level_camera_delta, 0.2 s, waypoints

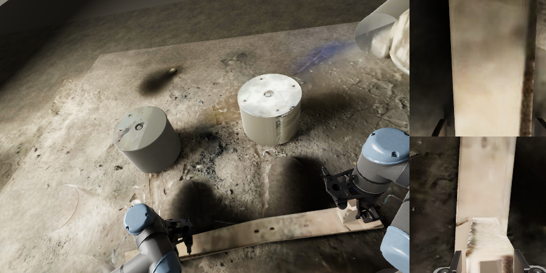R 257 759 276, 0 100 -1, -14 1 99, 55. L -301 843 213, 1 100 0, 14 0 -99, 87. Camera 848, -19 76 62, 97 24 0

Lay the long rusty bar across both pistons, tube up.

R499506507501501500492 L499498511500500500500
